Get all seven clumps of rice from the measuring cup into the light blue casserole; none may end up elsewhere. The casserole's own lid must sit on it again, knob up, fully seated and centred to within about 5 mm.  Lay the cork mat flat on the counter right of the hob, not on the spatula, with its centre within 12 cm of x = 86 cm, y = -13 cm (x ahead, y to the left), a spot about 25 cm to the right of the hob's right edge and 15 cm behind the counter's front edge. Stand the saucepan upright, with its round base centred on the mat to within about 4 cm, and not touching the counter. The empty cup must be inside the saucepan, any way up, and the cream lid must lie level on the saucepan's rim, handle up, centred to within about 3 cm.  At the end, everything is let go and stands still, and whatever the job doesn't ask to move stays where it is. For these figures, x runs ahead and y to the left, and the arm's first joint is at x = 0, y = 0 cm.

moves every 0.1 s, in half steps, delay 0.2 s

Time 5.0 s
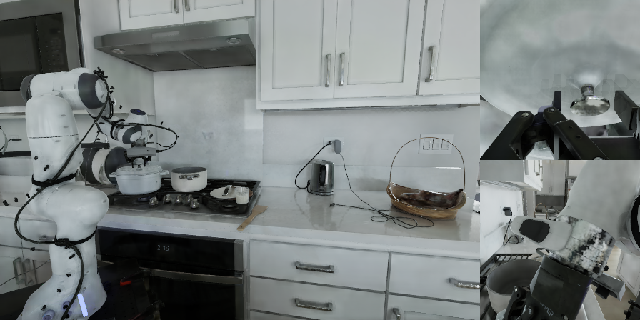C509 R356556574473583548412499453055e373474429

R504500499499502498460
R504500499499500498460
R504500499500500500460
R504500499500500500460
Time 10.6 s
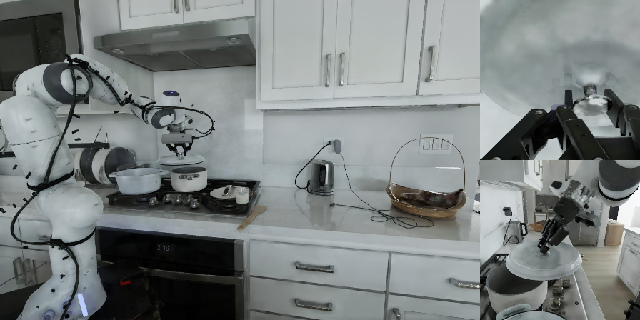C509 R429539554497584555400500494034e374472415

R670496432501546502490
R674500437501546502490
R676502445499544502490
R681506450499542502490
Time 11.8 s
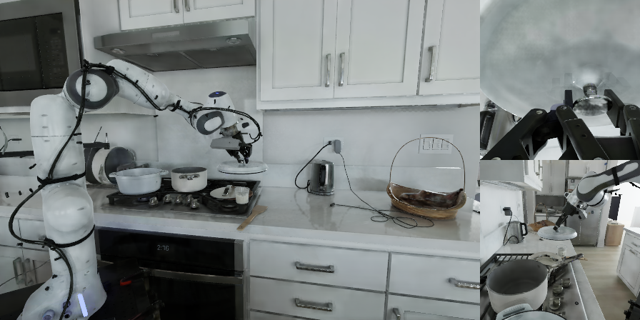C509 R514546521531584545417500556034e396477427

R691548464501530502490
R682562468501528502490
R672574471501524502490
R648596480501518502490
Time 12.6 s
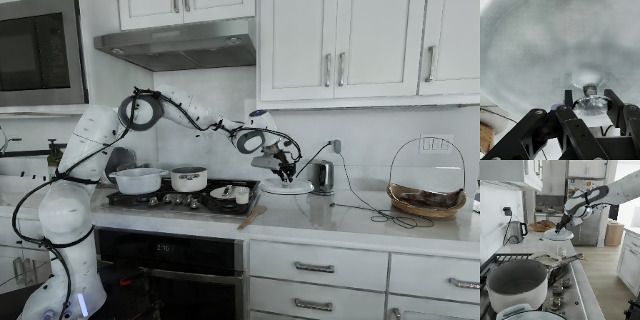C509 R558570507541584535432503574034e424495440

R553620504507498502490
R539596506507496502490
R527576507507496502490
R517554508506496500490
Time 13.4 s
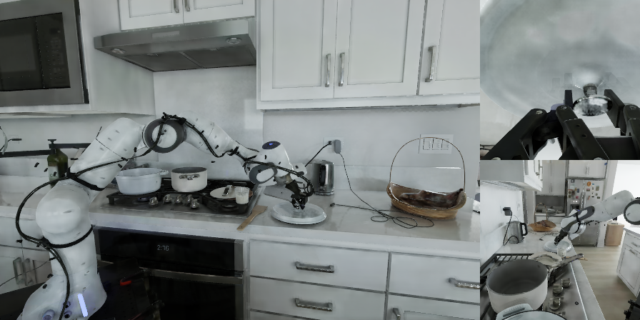C509 R567593507541584534433502575034e435508443

R495514505505496503490
R495514504505498503490
R497514503505498503490
R497514503
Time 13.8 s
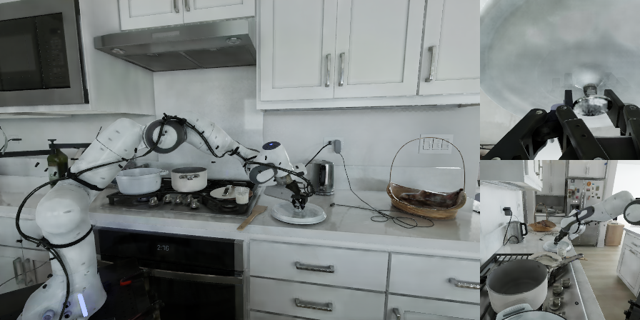C509 R567593507541584535433502574034e436508443

R496514501
R494514502
R494514502
R494514502
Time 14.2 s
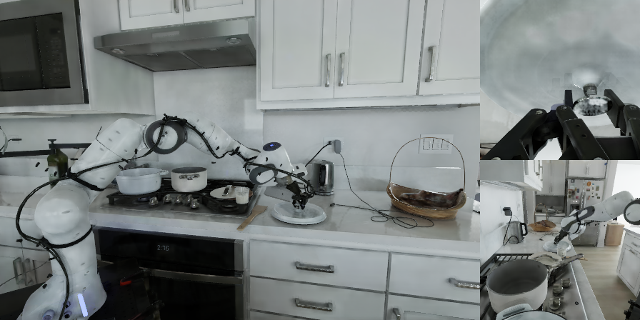C509 R567593507541583537432501574034e436508442

R494514502
R494514502
R494514502499500502527
R494514500499500502527
R494514500499500502527
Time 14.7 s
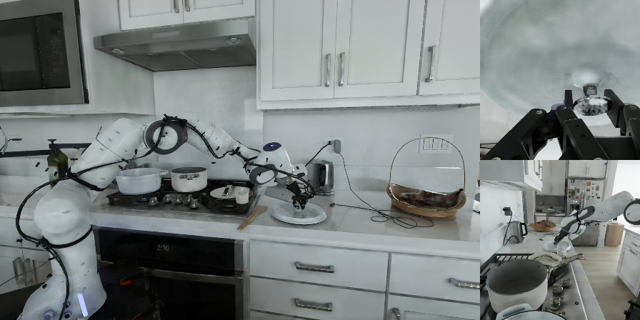C509 R567593508541583537432500574038e436508442

R495514495499500502519
R498514492497500503510
R498510492
R498504492
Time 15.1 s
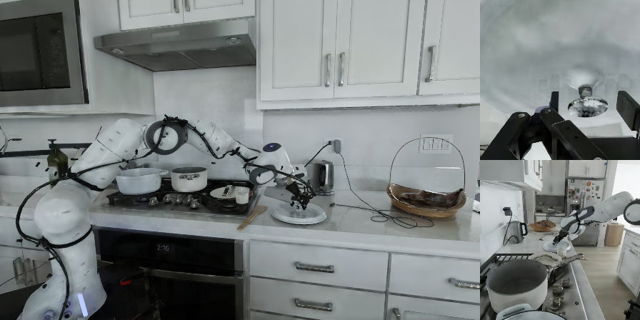C509 R566595508540583538432499574062e436509443

R498500494
R498498494
R498498494
R499498496
R499498496
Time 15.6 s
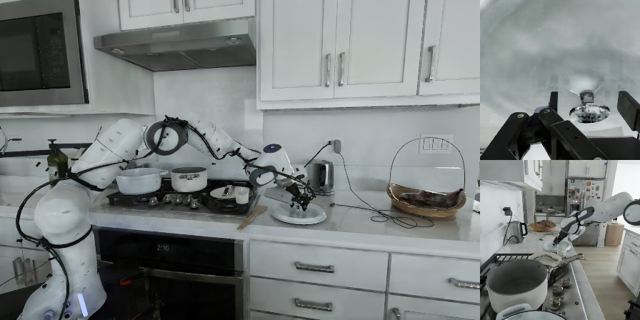C509 R566595508540584538432499574061e437509443

hold
R489482491
R481462483
R454432467501498498500
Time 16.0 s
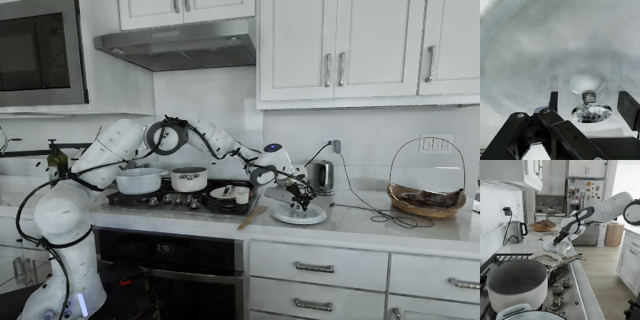C509 R567595507540584537432500574061e436508442

R426406452503496497500
R380402436510490493508
R341404428518482489508
R310418422524476483512
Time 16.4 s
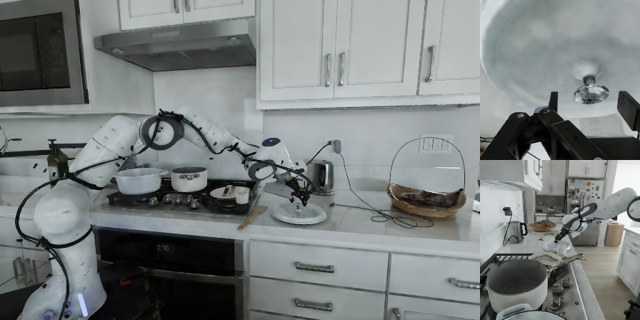C509 R564585503541583538432500573064e431501438

R336448433516480483507
R333460428511480480500
R368478443506486484500
R351474442509484481506
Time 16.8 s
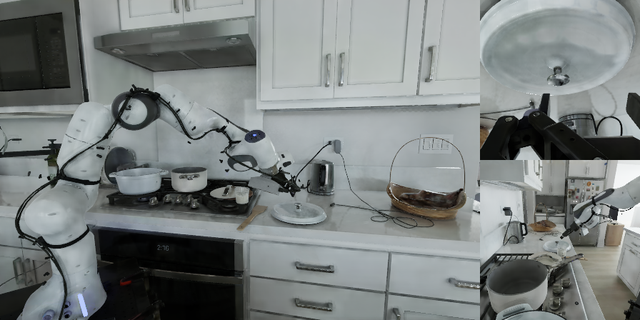C509 R542573496541573555424494565076e416485426

R332466434514482477506
R305466454520476474508
R284466470521476471500
R299480502518480474500
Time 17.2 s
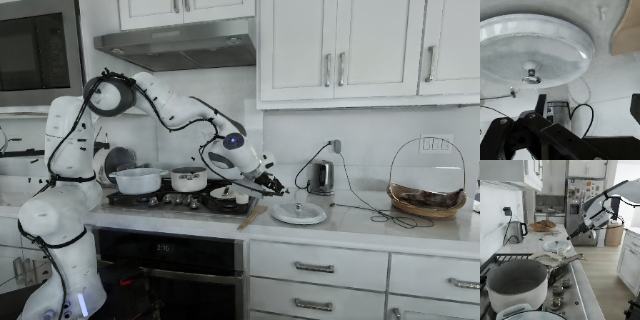C509 R522569492541562568417493556085e399477422

R316494524513484478500
R358506527505488482500
R393512525502492485500
R436510507499496490500
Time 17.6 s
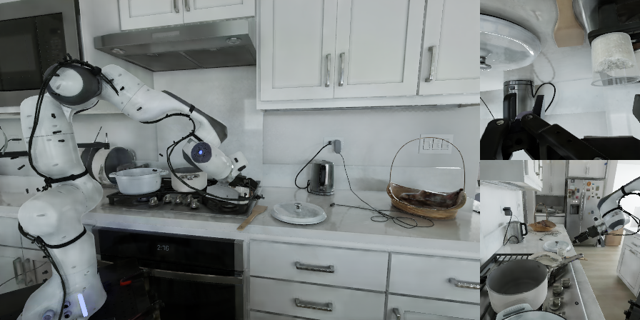C509 R501566496539552576412496548086e383473420

R463508496498500492500
R482506486498502494500
R487506485498504494500
R488506487496504495500
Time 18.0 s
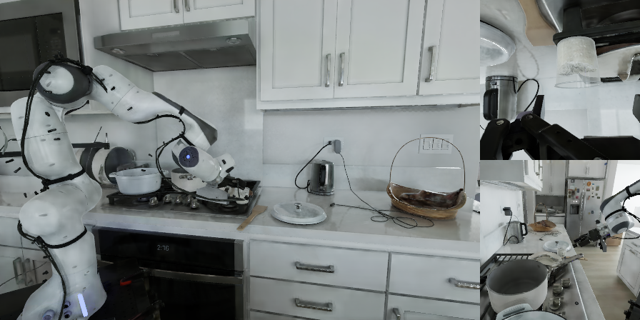C509 R494567499538550578411497545086e378472420

R487506485496502495500
R490504486496502495500
R493502490
R496500493
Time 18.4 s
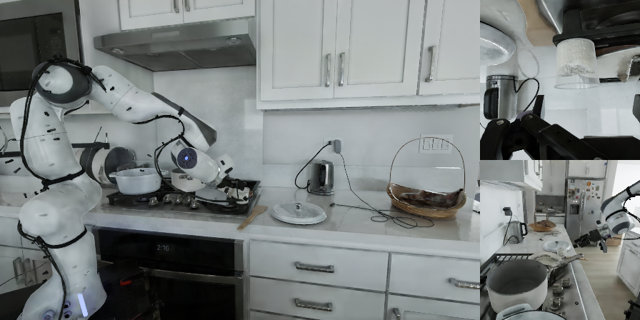C509 R493568498539550577411499546086e376472420

R499500496
R503500497
R506502498
R506502498
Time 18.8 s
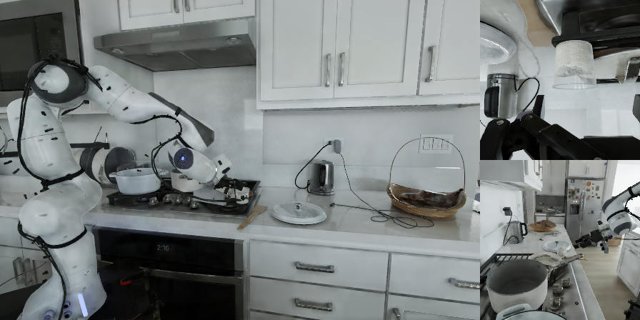C509 R492567498540550577411500546086e375472420

R504502501
R502502501
R503502503
R503502503
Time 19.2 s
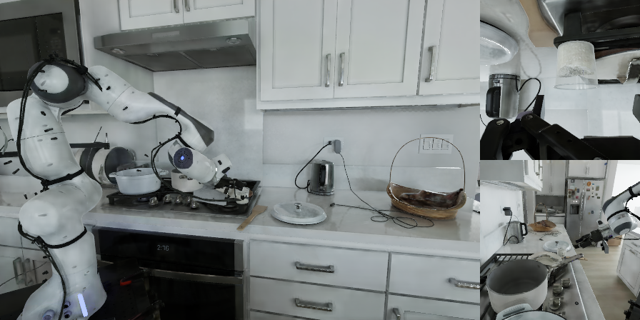C509 R492568497540550577411500546086e375472420

R503502503
R503502503
R511510516
R518518528
R528530548
R538540562
R543544567
R545544566
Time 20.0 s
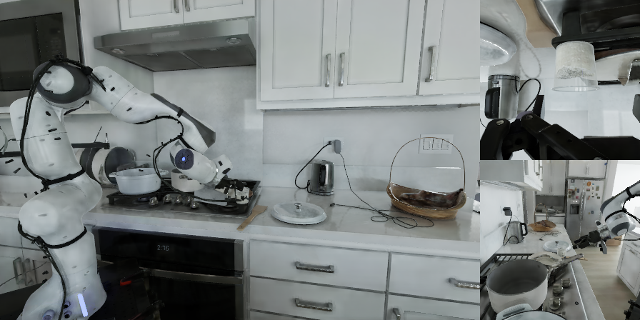C509 R494570503541550577412500547086e381473422

R541542559
R538536554
R534534549
R532530547
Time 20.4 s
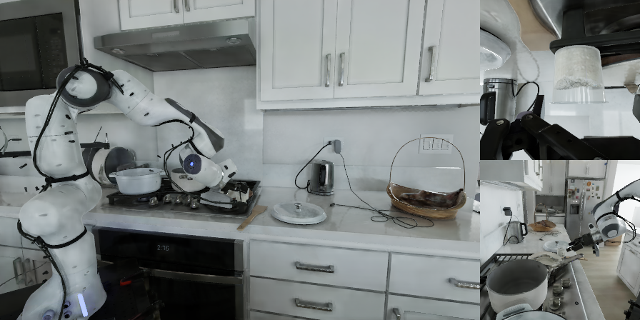C509 R498575509540550577412500547086e390474423

R531528543
R528526540
R523520529
R516514520
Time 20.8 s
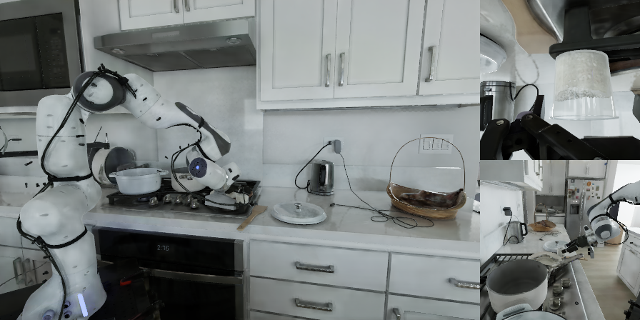C509 R501578515540550577412499547086e397476425

R512510513
R508506508
R506504507
R506504507
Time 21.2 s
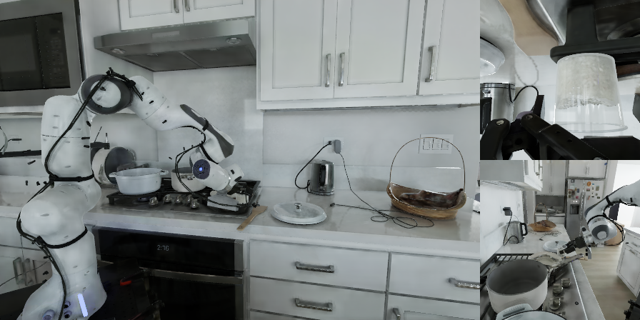C509 R502580516540550577412499547086e401477426

R504504505
R503504503
R504504501500500500460
R503502497500500500460
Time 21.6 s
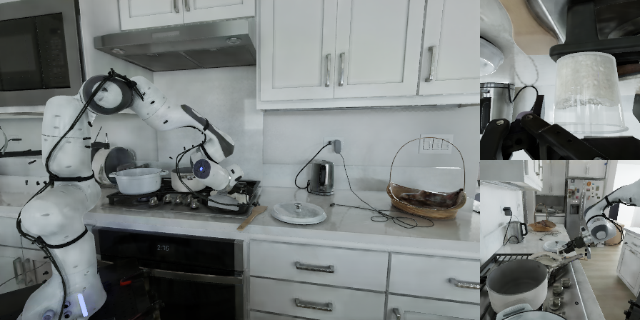C509 R503580518540550577411500546086e401477426

R503500497500500500460
R501500498500500500460
R500498500500500500460
R498498501500500500460
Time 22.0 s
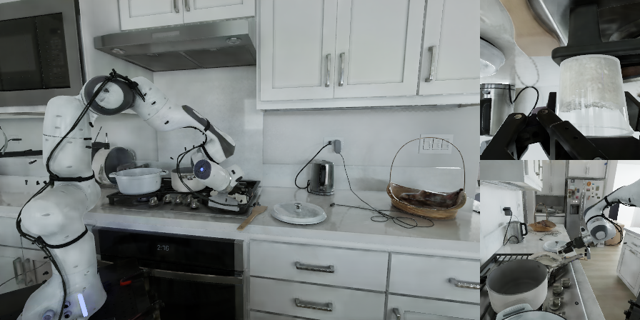C509 R503580517540550577412500547062e402478426

R498500501500500500460
R498500501500500500460
hold
hold
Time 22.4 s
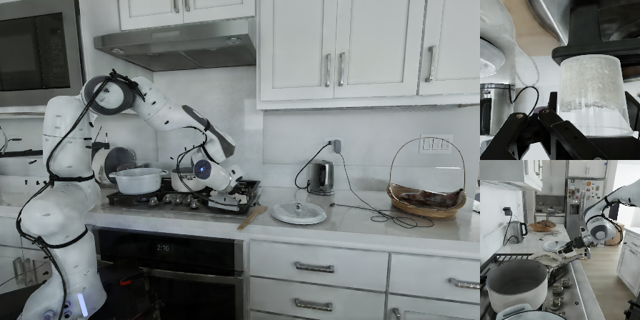C509 R503580517540550577412500547062e401477426

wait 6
R499478498
R499458498
R496424499
R492392500
R474356505501496502490
R455334510501492502490
R426326518501486502490
